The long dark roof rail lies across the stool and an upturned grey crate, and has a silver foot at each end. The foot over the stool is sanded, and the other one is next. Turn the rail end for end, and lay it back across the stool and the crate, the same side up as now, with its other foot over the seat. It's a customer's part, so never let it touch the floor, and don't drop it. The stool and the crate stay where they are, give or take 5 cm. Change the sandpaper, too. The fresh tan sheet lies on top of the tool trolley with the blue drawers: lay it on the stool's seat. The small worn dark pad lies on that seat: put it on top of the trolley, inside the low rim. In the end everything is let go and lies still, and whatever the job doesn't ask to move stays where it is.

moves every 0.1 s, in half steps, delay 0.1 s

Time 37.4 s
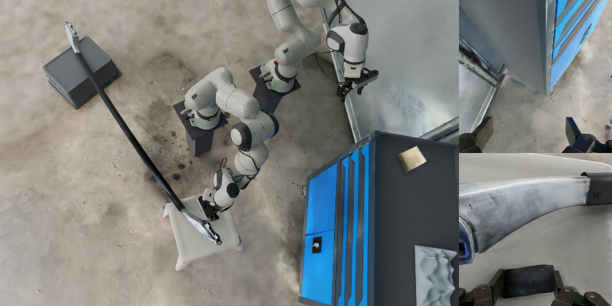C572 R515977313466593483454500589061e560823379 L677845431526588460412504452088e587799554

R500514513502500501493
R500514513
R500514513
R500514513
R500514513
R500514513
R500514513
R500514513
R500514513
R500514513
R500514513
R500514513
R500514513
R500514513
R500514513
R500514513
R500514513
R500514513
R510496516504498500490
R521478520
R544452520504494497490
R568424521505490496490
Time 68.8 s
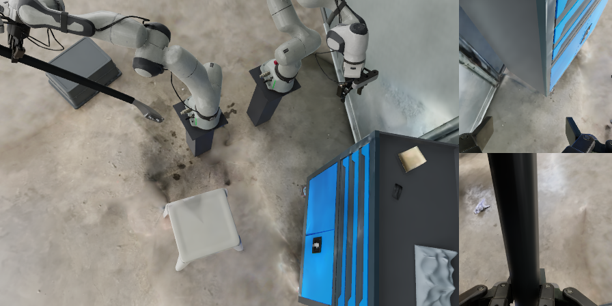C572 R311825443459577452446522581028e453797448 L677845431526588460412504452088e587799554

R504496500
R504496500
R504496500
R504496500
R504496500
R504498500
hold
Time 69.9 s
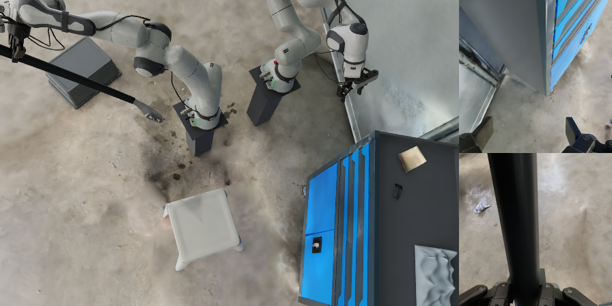C572 R312824443459577451446522581028e454797448 L677845431526588460412504452088e587799554

hold
hold
hold
hold
R497498501
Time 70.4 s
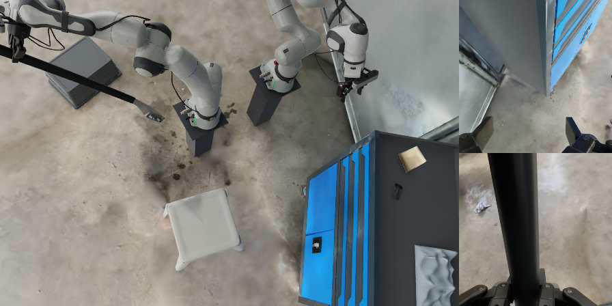C572 R312824443459577451445522581028e454797448 L677845431526588460412504452088e587799554

R496498503497502501490
R493496505496504500490
R491494509496508500490
R489492512494512499490
R487490516490516497490
R485488519488520496490
R484488526485524494490
R484488528483526494490
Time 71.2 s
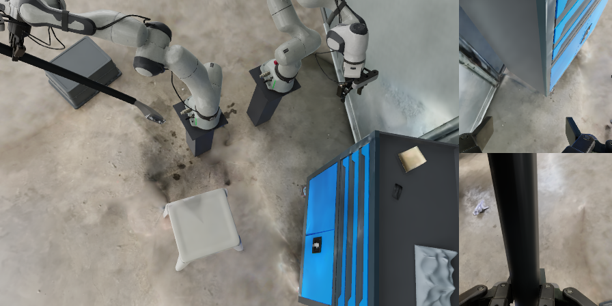C572 R312824446458577452450524583028e454796449 L677845431526588460412504452088e587799554

R485488533480528492490
R489490535478528491490
R491494538477528488490
R497500541476528485490
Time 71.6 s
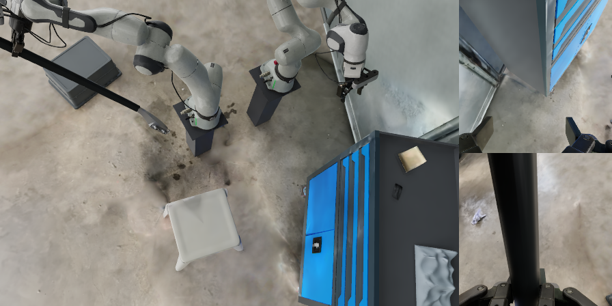C572 R312823451456576452461531586028e455796450 L677845431526588460412504452088e587799554

R505512543473526482490
R509522543471524478490
R516538542467524476490
R518548543466522474490
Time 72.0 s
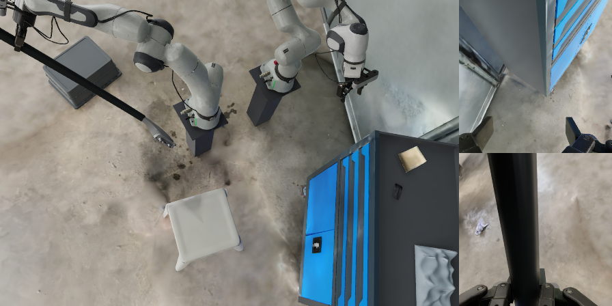C572 R315825458457575449474543586028e455797453 L677845431526588460412504452088e587799554

R522564541465522473490
R525574538463520472490
R530594533460518473490
R534608526458518472490
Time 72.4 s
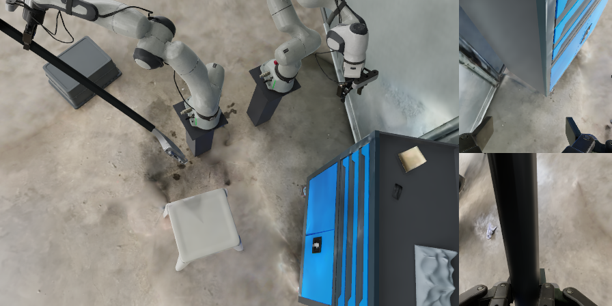C572 R320835465462573443488558581028e456797457 L677845431526588460412504452088e587799554

R539628520457516474490
R544644511456516473490
R549662501456514473490
R555676494455512474490
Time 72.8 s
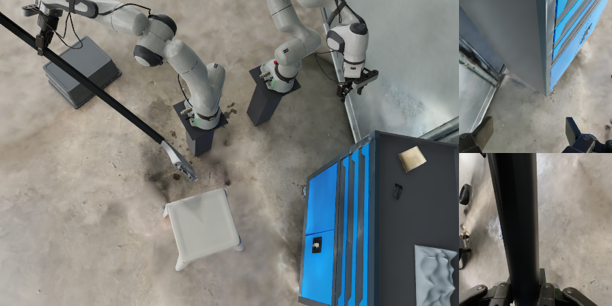C572 R327857469467567433503571570028e455799460 L677845431526588460412504452088e587799554

R561690486457512478490
R566698482460512482490
R571706476464512482490
R576706471466514483490
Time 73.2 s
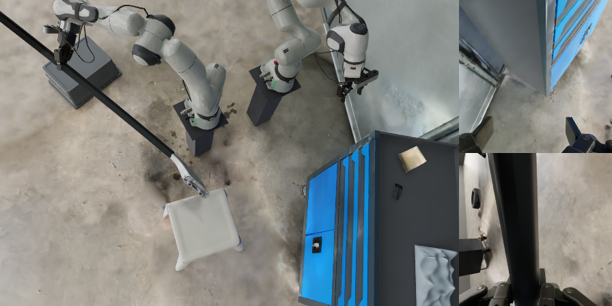C572 R338889467472559424517580557028e452803463 L677845431526588460412504452088e587799554

R585704467468516483490
R590700465470516484490
R595692464472518484490
R599684461475518483490
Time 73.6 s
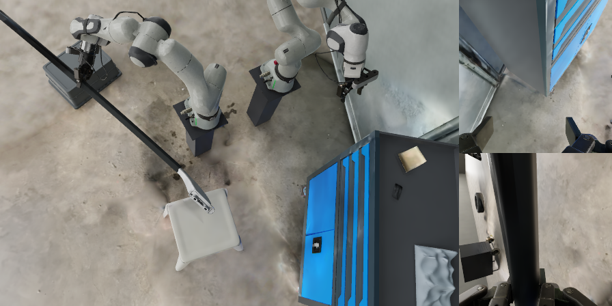C572 R351924462473554421530583547028e448811465 L677845431526588460412504452088e587799554

R600670459477518484490
R600660459479516485490
R598644458481516485490e474566511
R597634460482514486490e476568512
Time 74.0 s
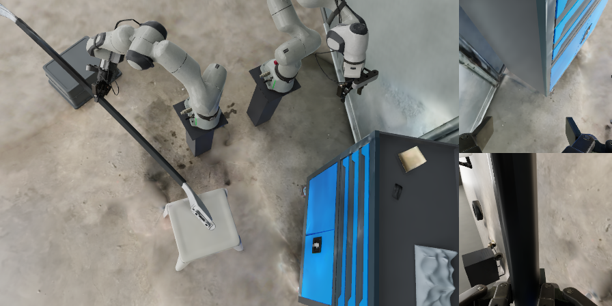C572 R366953457472553420542582539028e443821467 L677845431526588460412504452088e587799554

R592620462486514488490
R589610463488512489490
R582594463489510490490
R577580463488508492490
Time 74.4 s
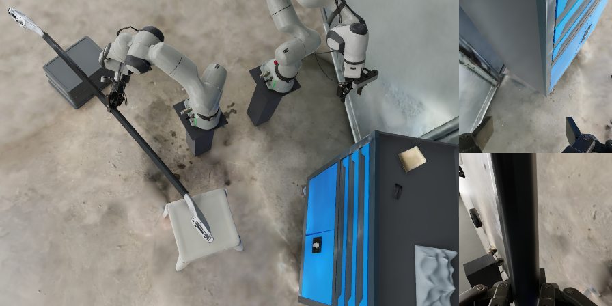C572 R378973453470553421551579534028e440831468 L677845431526588460412504452088e587799554

R571564467488506494490
R566552469488506494490
R557538473488504496490
R550528477490504497490
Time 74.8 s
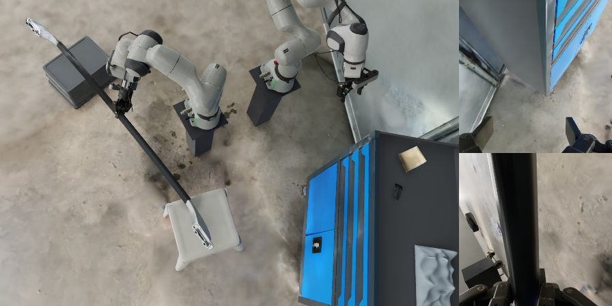C572 R385984450471554421556577532028e439837469 L677845431526588460412504452088e587799554

R540514480491504500490
R534504482491504500490
R529496483490502502490
R528492485490502502490
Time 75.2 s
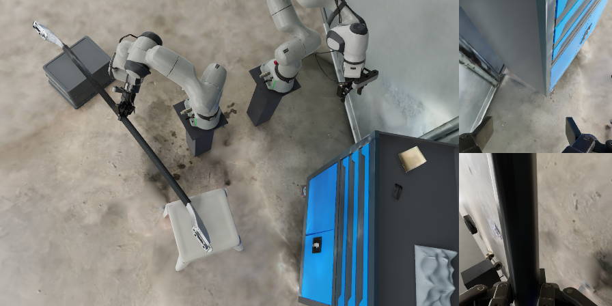C572 R387987449471555422557576531028e438839469 L677845431526588460412504452088e587799554

R528490485490502502490
R528490485490502502490
R528490485490500502490
R530490486490500502490
R527490487490500502490
R522488489490500502490
R512490495492502503490
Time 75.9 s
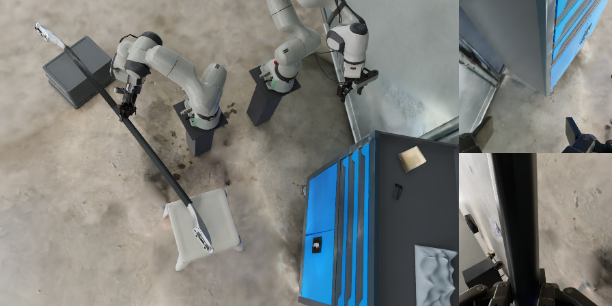C572 R390987447471553420557577530028e438839469 L677845431526588460412504452088e587799554

R504492500
R498496504
R495500504
hold
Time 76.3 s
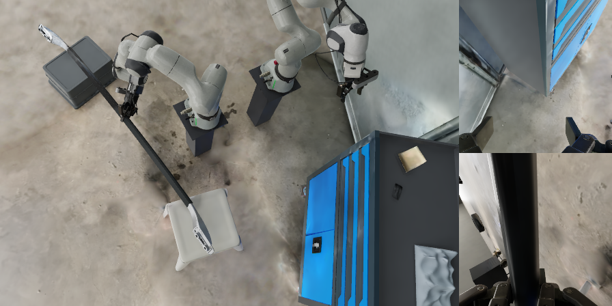C572 R391986447469550419557578526028e439839470 L677845431526588460412504452088e587799554

hold
hold
R497504501
R497508501
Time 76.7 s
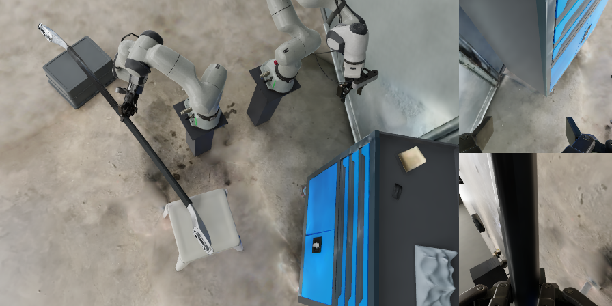C572 R391986447469550419556578527028e439839470 L677845431526588460412504452088e587799554

R497516505
R496524507
R497538510
R496550512500500496490
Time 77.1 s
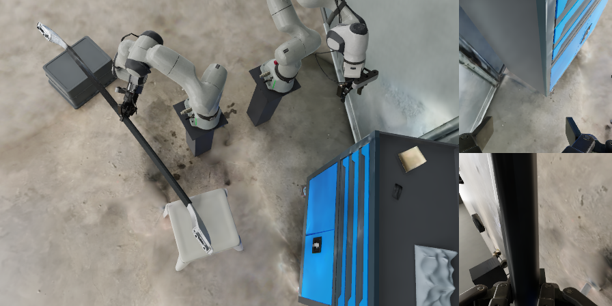C572 R390986448468550420556578527028e439841470 L677845431526588460412504452088e587799554

R495560513
R494566515501500494490
R494566517499502493490
R493564519499502493490
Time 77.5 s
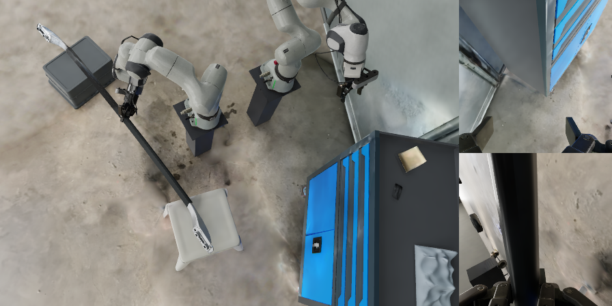C572 R389993449469551420555578529028e438847471 L677845431526588460412504452088e587799554

R492560516499502493490
R492554516497504492490
R494548512497504494490
R497542510497504494490
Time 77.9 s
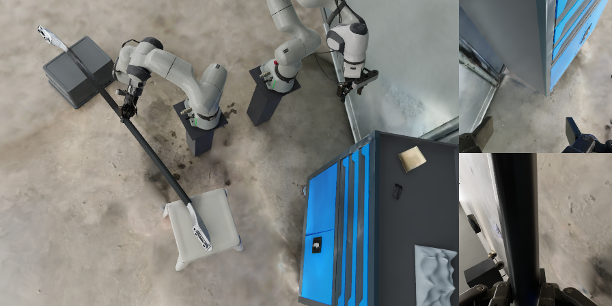C572 R388999451469552420556578529028e438853471 L677845431526588460412504452088e587799554

R499536506497502494490
R499532506498502495490
R500528504
R500526504
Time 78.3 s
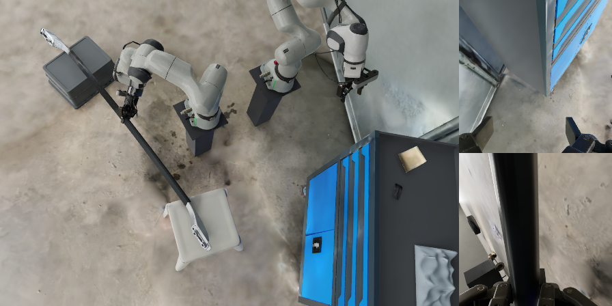C572 R388999451469552420557577528028e438857471 L677845431526588460412504452088e587799554

R501524503
R501522503
R503520504
R503518504
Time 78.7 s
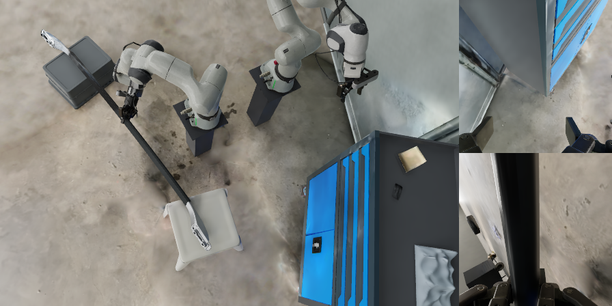C572 R388999451469552420557577528028e438859471 L677845431526588460412504452088e587799554

R503516504
R503514504
R503514504
R504510502
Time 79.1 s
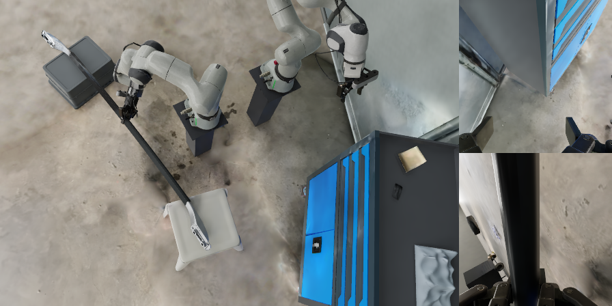C572 R388999452469552420557577528028e439860472 L677845431526588460412504452088e587799554

R502506501
R503506499
R503506499
R502506501
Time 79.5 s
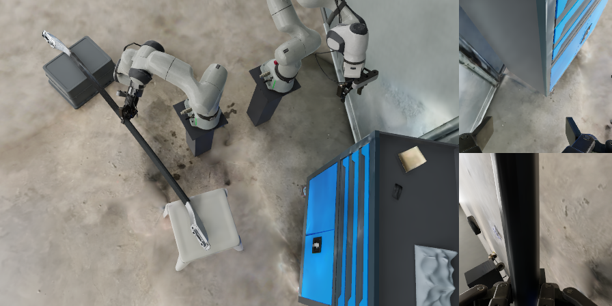C572 R388999452470551420557577528028e439860472 L677845431526588460412504452088e587799554

R502506501
R502506501
R502506501
R502506501
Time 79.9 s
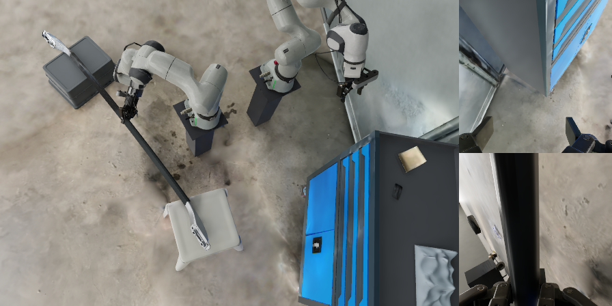C572 R388999452470551419557577527028e439860472 L677845431526588460412504452088e587799554

R502506501
R502506501
R504504505501502498540 L501478498500500500460
R506500510501502498540 L503456495503500499460
R509494518501500498540 L513428480507502499460
R514488525502498501540 L521408464513502497460
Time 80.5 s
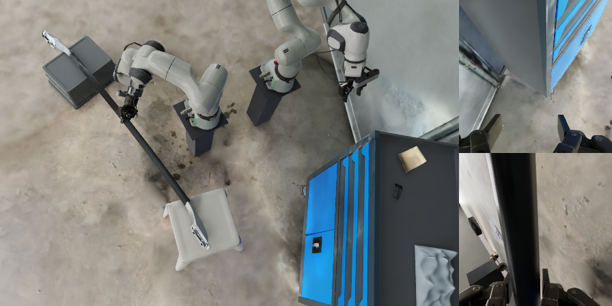C572 R387999452469550419560576524047e439860473 L678840431527587459412504452054e588797552

R524480533505496503540 L541404429525506495467
R530472538505494503529 L560410396535506493473
R540456550506492501517 L579422370543508491488
R549442557508492502506 L593432350546508490500
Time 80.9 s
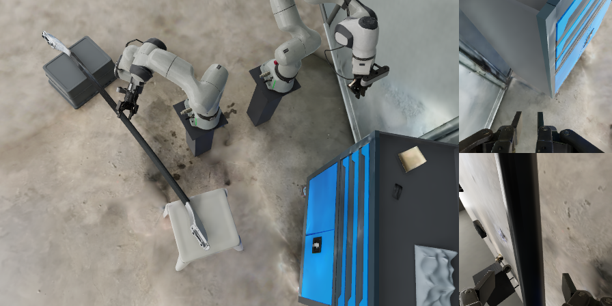C572 R387999458467549419560577522088e441858476 L682824423530589467412513455021e594788541

R551432558508492502500 L599432347542506488500
R552426556508492502500 L602428350538504488500
R548434543508492502500 L601422356532500485500
R544444532508492502500e493440483 L598418362528498481500
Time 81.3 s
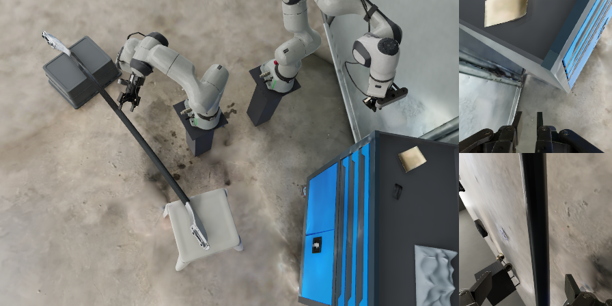C572 R390992468467549419559577523088e442851479 L694814402535592482411527463021e609774517

R538466513506492501500e490458477 L592434356528498476500
R534484500509490500500 L589452350529498474500
R528500490509490500500 L583490345529496474500
R524506488511490501500 L582520342529496474500
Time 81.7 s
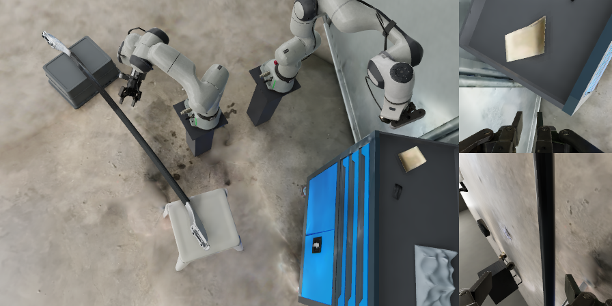C572 R392987471467548419560577522088e442847479 L706805384548588495416544469021e622772493

R523506490511492501500 L574554361526496480500
R523504494511492501500 L564576380523496482500
R519502498510494503500 L548578417515496488500
R509500500507496504500 L535570446509498491500
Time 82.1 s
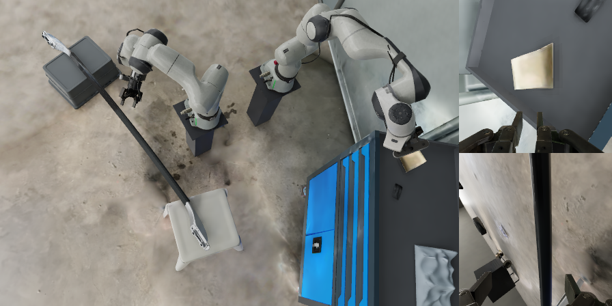C572 R395988469470550419560576525088e441846478 L716816366556582507421556475021e633776475

R502500501504498505500 L519540472503498495500
R498502504 L510510485
R495504504 L506494489498500495500
R497506505 L506490489498500495500
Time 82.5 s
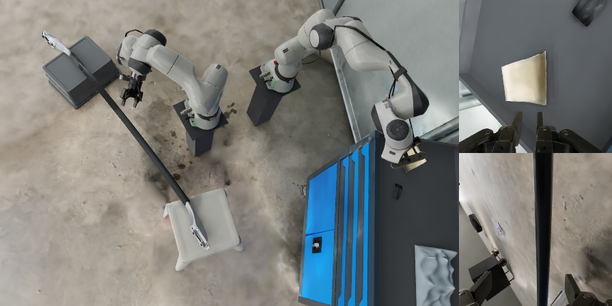C572 R395987469471551419558576527088e441845476 L718821364556582509421556475021e636779469

R496504503 L505494491
R497504501 L505498491
R497504501 L503500490
L500502491
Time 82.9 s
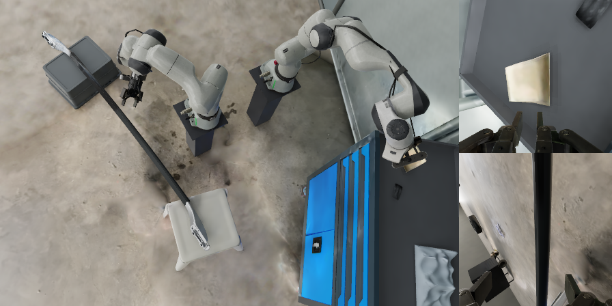C572 R395987470470552420558576528088e441845476 L719820364557581509422558475021e636779469

L498504490
L499504493
L501506494
L502504496
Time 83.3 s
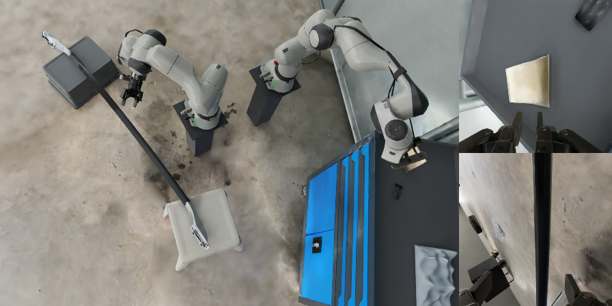C572 R395987470470552420558576528088e441845476 L718820363558581509423558475021e636779469

hold
hold
hold
hold
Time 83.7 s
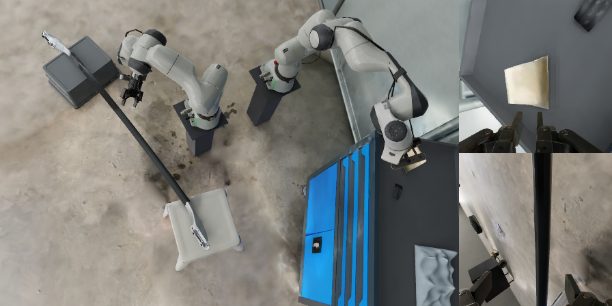C572 R395987470470551420558577527088e441845476 L718821363558581509423558475021e636779469

hold
hold
hold
hold
hold
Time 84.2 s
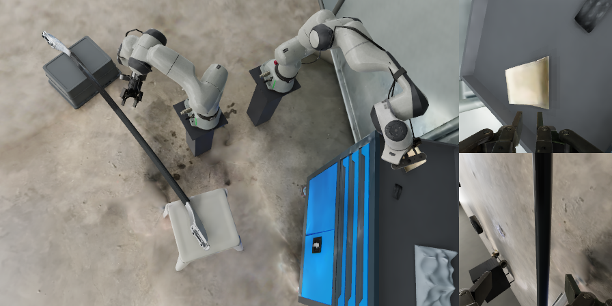C572 R395987470470551420558577527088e441845477 L718820363558581508423558475021e636779469

hold
hold
hold
hold
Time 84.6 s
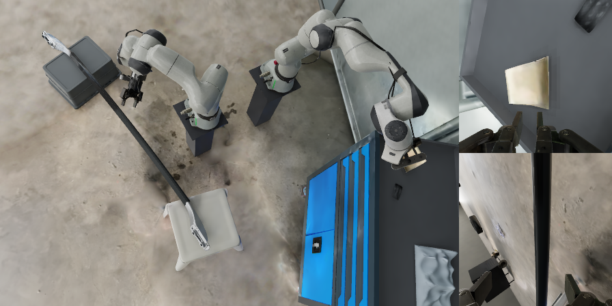C572 R395988470470551420558577527088e441846477 L718820363558581508423558475021e636780468

hold
L505512491502500496500
L507522481505498494500
L511538465507496490500
L510550454510496489500
L508552450511494488500
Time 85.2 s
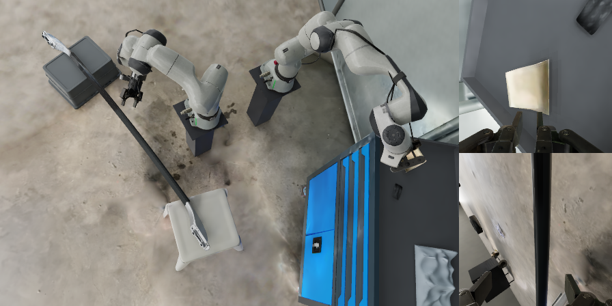C572 R395988470470551420558577527088e441846477 L720824360561578511425562476021e638782465

L509548453512494490500
L516538470508496493500
L522528484505496496500
L521512499
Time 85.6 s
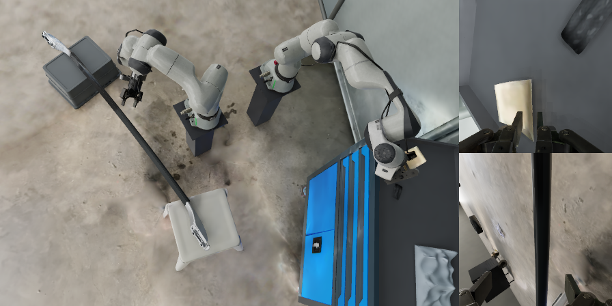C572 R395988470470551420558577527088e441846477 L722833354564575516428566478021e640787457

L521506507
L517502506
L515502506
L516504504
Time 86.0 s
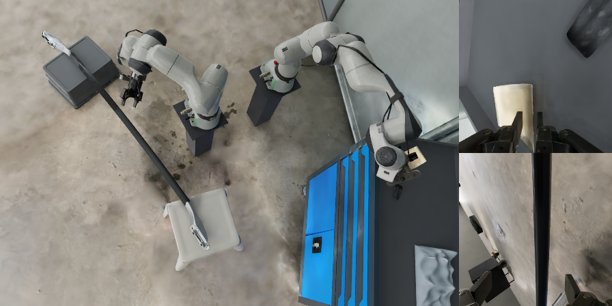C572 R395988470470551420558577527088e441846477 L724834355564575518429567478021e641788456

L519506503
L516506504
L512508502
L506508501
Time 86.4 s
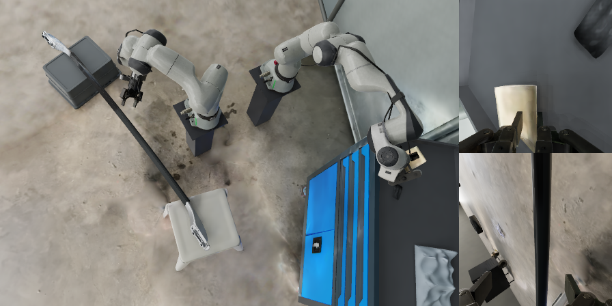C572 R395988470470551420558577527088e441846477 L726835355564574518429567477021e642788456

L504508500
L502510501
L502512501498502499494
L502514501498502499494
L504514502500502500487
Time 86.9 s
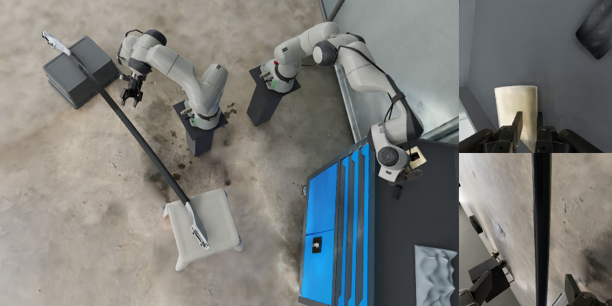C572 R395988470470551420558577527088e441846477 L726835355565574517429567477015e642788456

L503512504500502500492
L502510505500502500493
L502510505
L502506505
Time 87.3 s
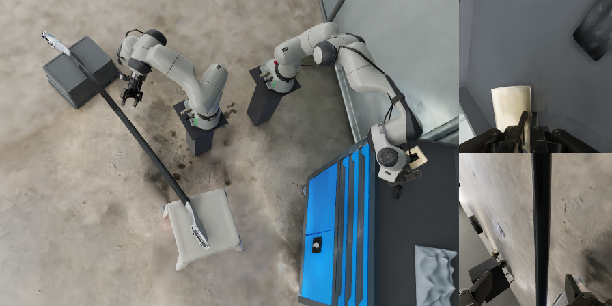C572 R395988470470551420558577527088e441846477 L727836355565574517429567478008e642788456

L502506505
L501506507
L498506508
L497506510
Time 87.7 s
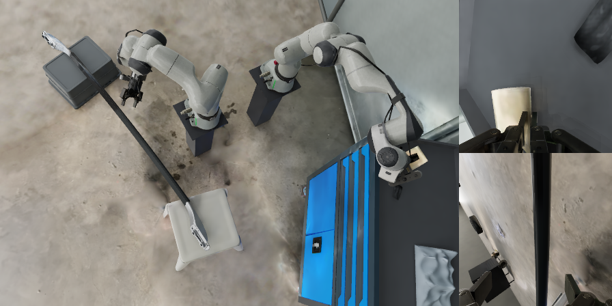C572 R395988470470551420558577527088e441846477 L727836354565574516429567478008e642788456

L497506510
L497506510502498501492
L495506509502498501492
L496506507502498501493
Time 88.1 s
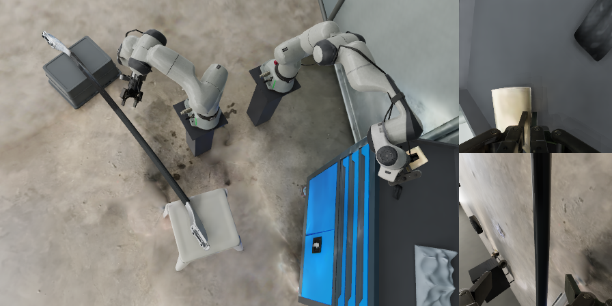C572 R395988470470551420558577527088e441846477 L727836355565574516429567478006e642787457

L497506505501498503494
L495506504501498503494
L495506504501498503494
L495506504
L495506504
L495506504
L495506504
L495506504
L495506504
L495506504
L495506504
L495506504
L495506504
L495506504
L495506504
L495506504
L495506504
L495506504
L495506504
L495506504
L494488503
L493472505
L481444502500500500494
L471418496501504498494
L438390484504510493495
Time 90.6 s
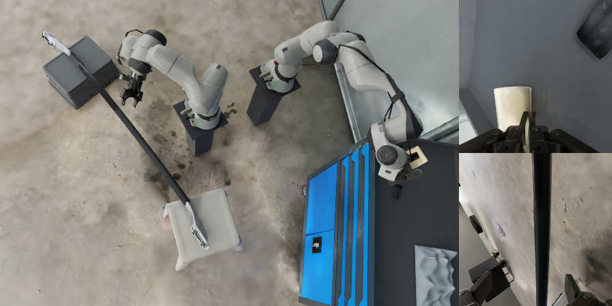C572 R395988470470551419558577527088e441846477 L727833356566574516430568477004e640786458

L407372470506518488500
L366372454507528481500
L341378442510534476500
L325396441510540472500
